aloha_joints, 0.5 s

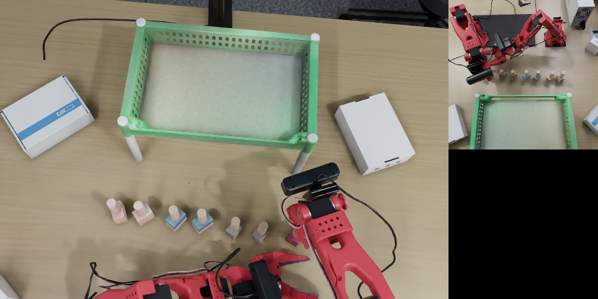R joints -23 -5 18 78 1, 173 -122 59, -1 -1 -100, -93 -37 1, 41. L joints 71 37 20 -39 -91, 111 -136 37, 33 -89 -32, 94 33 6, 53. Camera 4 7 831, 36 1 -93, 6 -100 2
[1.234, 0.641, 0.356, -0.678, -1.596, 0.46, -0.401, -0.093, 0.315, 1.358, 0.023, 0.35]

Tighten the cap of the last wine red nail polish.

[1.234, 0.641, 0.356, -0.678, -1.596, 0.46, -0.275, -0.316, 0.236, 1.614, 0.020, 0.36]
